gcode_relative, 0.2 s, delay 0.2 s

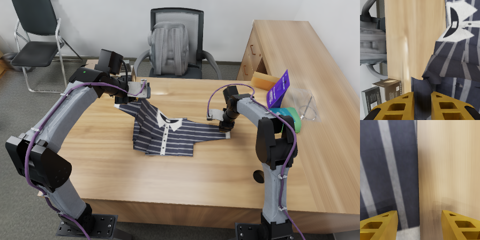R 478 -206 22, 19 14 -97, 98 -12 17, 37. L 441 181 265, 53 -31 -79, -83 -2 -55, 11. Camera -72 -22 818, 58 3 -81, 6 -100 0

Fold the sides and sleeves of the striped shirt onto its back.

T1 G91 G1 X0.0 Y0.0 Z0.0 A0.0 B0.0 C0.0 S37.5
T2 G91 G1 X0.0 Y0.0 Z0.0 A0.0 B0.0 C0.0 S0.0
